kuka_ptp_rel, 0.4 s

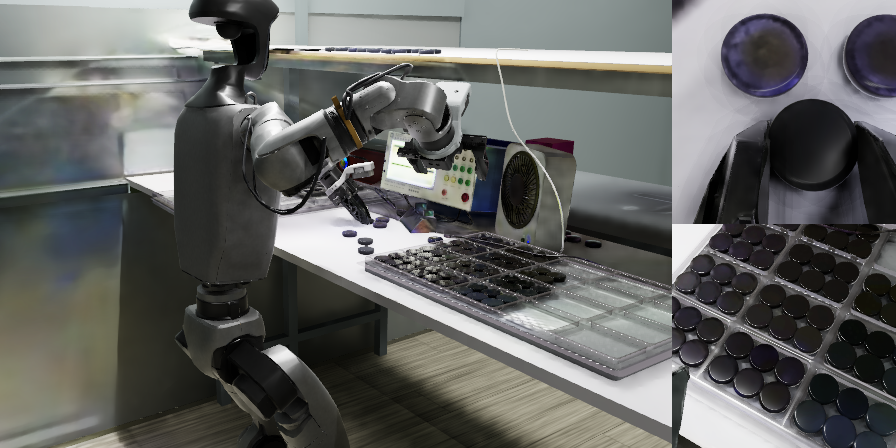R joints 47 -67 -80 -2 44 41 83, 162 -352 208, 70 37 -61, 46 -89 -2, 82. L joints -52 51 -39 16 -40 47 -34, 379 124 11, 45 -49 -75, -72 -69 2, 29. Camera -549 -1061 390, 56 79 -25, 81 -58 0

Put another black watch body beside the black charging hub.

L: PTP_REL {A1 0.38, A2 -0.13, A3 0.07, A4 -0.03, A5 0.21, A6 -0.17, A7 -0.26}
L: GRIP(20.2)
